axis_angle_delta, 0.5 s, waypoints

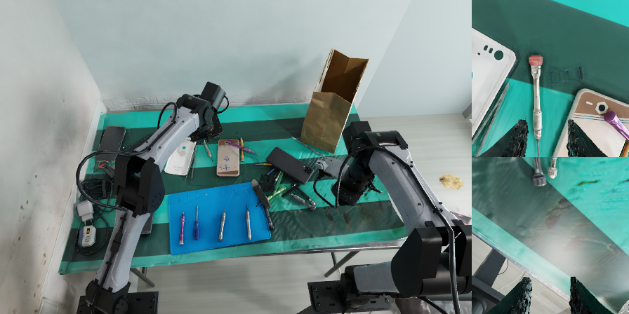R 225 -312 136, -2 -1 -100, 68 -73 0, 29. L 509 69 86, 40 0 -92, 28 -95 11, 30. Camera -109 5 864, 56 -3 -83, -6 -100 0

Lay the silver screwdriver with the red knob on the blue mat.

right position: 0.0 0.1 0.1; rotation: 0.88 -0.36 0.30 1.1; gripper: 3.0
left position: 0.5 0.4 -2.8; rotation: 0.90 0.34 0.29 2.1; gripper: 3.0
